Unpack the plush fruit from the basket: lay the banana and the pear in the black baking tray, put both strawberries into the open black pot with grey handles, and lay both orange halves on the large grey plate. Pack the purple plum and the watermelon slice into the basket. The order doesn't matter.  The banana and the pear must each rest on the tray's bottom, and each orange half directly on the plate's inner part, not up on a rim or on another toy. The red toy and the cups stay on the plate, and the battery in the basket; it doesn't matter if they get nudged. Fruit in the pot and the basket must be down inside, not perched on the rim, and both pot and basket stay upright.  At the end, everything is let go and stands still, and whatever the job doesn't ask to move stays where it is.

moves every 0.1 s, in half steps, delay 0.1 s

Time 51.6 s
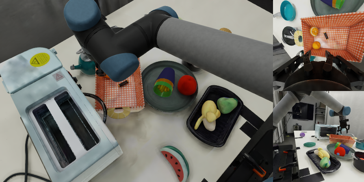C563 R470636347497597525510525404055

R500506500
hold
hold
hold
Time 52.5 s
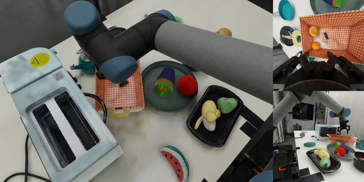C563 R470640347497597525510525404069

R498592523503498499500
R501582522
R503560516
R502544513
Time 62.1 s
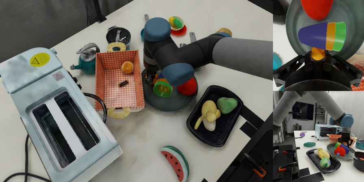C563 R518663349503600508469508405044

hold
R500500500500500500520
R500500500500498500520
R500500500500498500520
R500500500500500500513
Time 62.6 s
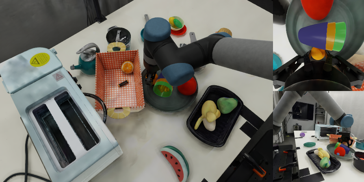C563 R518663349502600508470508405057

hold
hold
R501484498
R499470497
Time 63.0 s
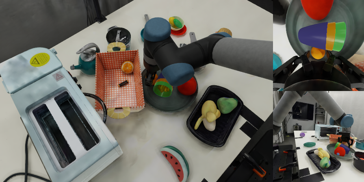C563 R518663349502600508470508405064

R498432495
R496404494
R493366491
R491350488
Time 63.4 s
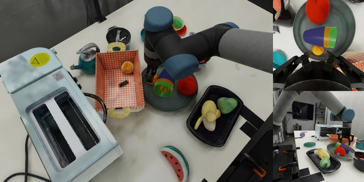C563 R518652348503600507469508405064

R475366491503464491500
R459392496505428480500
R442434501503398473500
R440456502499396472500
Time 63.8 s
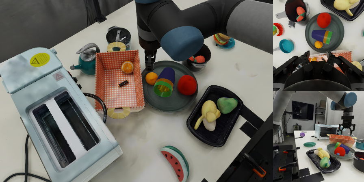C563 R513630347508599510498510401064

R439480504495396471500
R441488505492398468500
R444498504488398466500
R444502504487398464500
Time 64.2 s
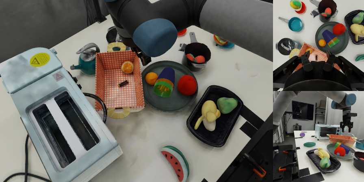C563 R503626349519597515561501421064

R444508504483400462500
R444512504482400462500
R444516504478402460500
R444516504476402460500
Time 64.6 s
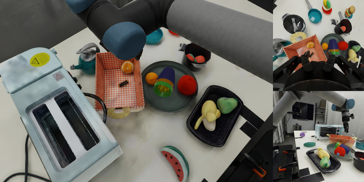C563 R493628350530593521593476474064

R437522504472404458500
R433526504468404457500
R437526504472424465500
R446524502478442471500
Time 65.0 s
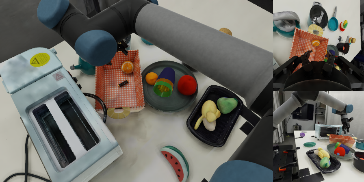C563 R482632351540588525581453536064

R468514500490472486500
R484506497498488495500
R497498497
R497496497
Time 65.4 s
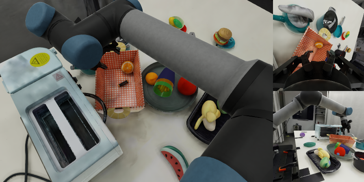C563 R477635352543586527568450553064

R497494497
R497494497
R499494497
R498494499
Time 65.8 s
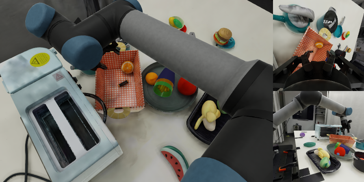C563 R477635352543586527568450553064

R498496499
hold
hold
hold
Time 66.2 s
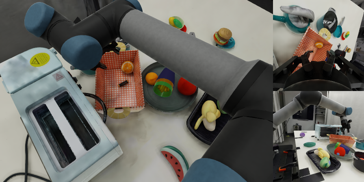C563 R477634352543586527568450553064

hold
R507514505500500500509
R514528509500500500509
R533562520498498499508
R545584528
R552594533497498497500
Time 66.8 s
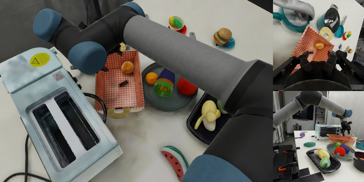C563 R480642353542586528568450554073

R549588530
R538570524
R528554516
R519540513
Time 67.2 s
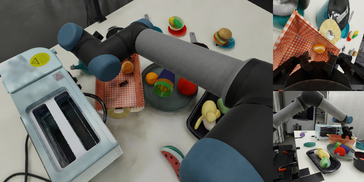C563 R487655358543586527567449554073

R519538511
R514528507
R511520504
R508512503
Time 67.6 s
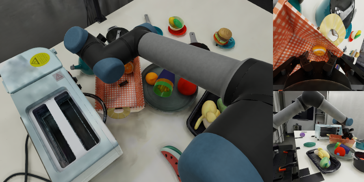C563 R489659359543586527567449554073

R506512502
R506512502
R506512502
R504508501
R502504501
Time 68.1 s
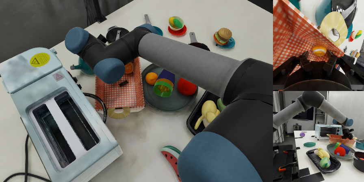C563 R490660359543586527567449555073

hold
hold
hold
R502502501500500500460
R504504501500500500460
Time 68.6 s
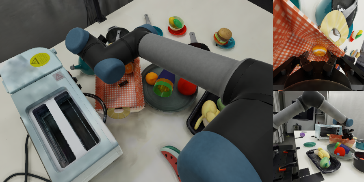C563 R490660359543586527567449555072

R502504501500500500460
R500502500500500500460
R500500500500500500460
R500500500500500500460
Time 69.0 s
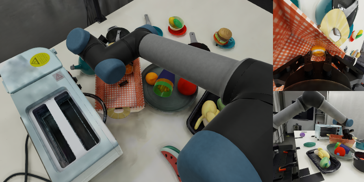C563 R490661360543586527567449555046

R500500500500500500460
R493486495
R486474493
R472448484
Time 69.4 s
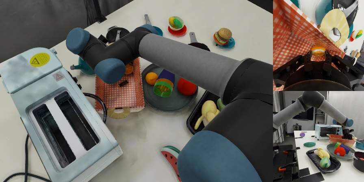C563 R490660359544586526567449555046

R463426479
R476408466501502504490
R497402459502506507490
R542398447500512513490
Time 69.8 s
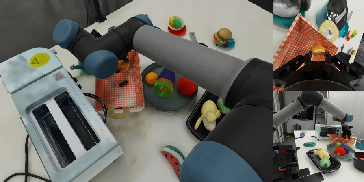C563 R486649355544586526567450554046

R572400438499518515490
R604416433498524518490
R612430433497528520490
R623456433495530520490
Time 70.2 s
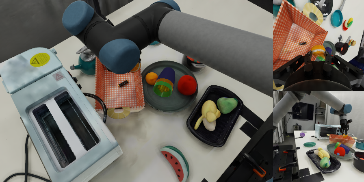C563 R501634344539590519577457546046

R625472433495530520490
R627496432494528517490
R627506432496528518490
R617514437495524513490
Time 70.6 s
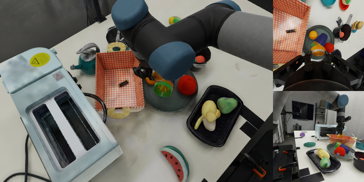C563 R524632331531595509589468533046

R606516444496520511490
R573514460497512508490
R552510474501508504490
R521500488
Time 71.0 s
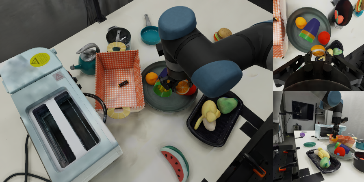C563 R542636322526597503594474523046

R508496496
R498492499
R500494500
R498494499
R498494499
R498496499
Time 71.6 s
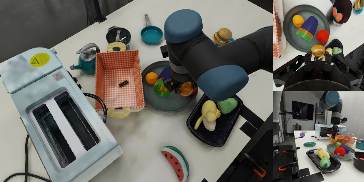C563 R544636321526597503594474522046

hold
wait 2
R500512500
R500526500
R501558498
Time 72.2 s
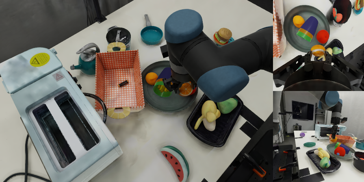C563 R544636321525597503594475522046

R501582498498502499490
R501588496
R501578498
R501558498
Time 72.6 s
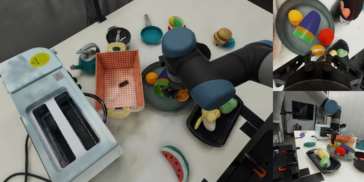C563 R544649321525597503594475521046

R501546498
R503536497
R503534497
R501524498
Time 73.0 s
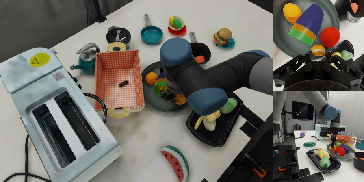C563 R544656321525597503594475521046

R501514498
R501508498
R503506499
R501506498
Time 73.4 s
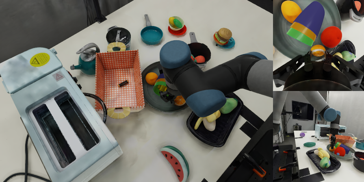C563 R544658321525597503594475521046

R501504498
hold
hold
hold
R500500500500500500518
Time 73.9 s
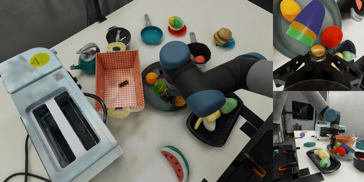C563 R544658321525597502594475521046

R500500500500500500518
R500500500500500500518
R500500500500500500512
hold
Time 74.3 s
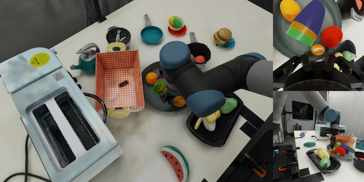C563 R544658321525597502594475521064

hold
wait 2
R498488499
R494474500
R479450480
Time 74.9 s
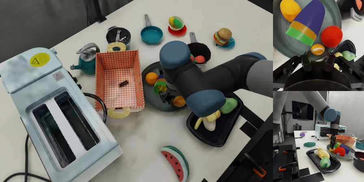C563 R544658320526597502594475521064

R467434461501502503500
R452428418495506507500
R443434391491510514500
R436444368483514517500
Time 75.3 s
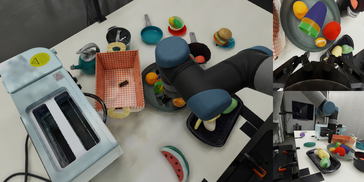C563 R538648310523597499595477519064

R437454364481518519500
R439460360478520522500
R439464358476520521500
R435468359473520522500
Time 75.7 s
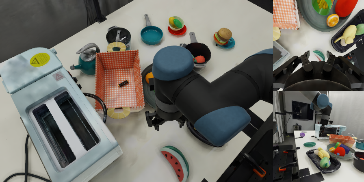C563 R526640285510598484599491510064

R431474357472522520500
R428482360474522520500
R425486362474520519500
R420492364476516515500
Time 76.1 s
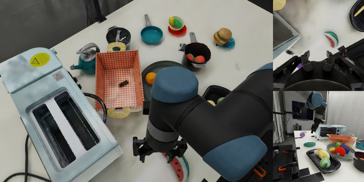C563 R514636260494594467600505497064

R417498367476514513500
R414506370484510509500
R413514374492506506500
R409522377
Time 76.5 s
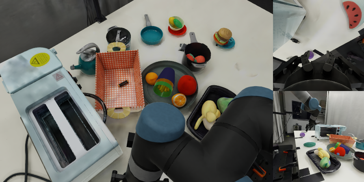C563 R498637235484588456598512487064

R406528380
R409528392
R415528403
R438520430
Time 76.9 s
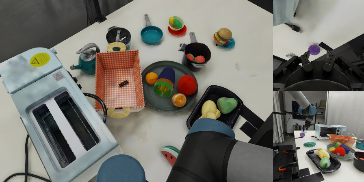C563 R481642214483588456598512487064

R456514451
R478504478
R491500490
R498498499
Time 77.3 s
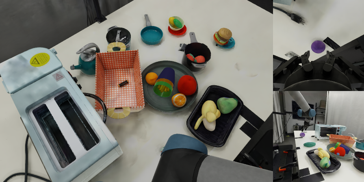C563 R474645206483588456598512487064

hold
R498496499
R498496499
hold
R498510495499500502521
R495524490500500500521
R491552476500500500518
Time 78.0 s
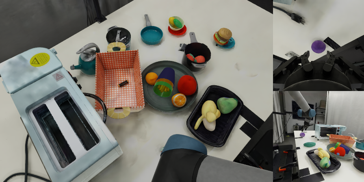C563 R474645206483588456598512487073

R488570466500500500505
R489574464
R490568469
R493550477
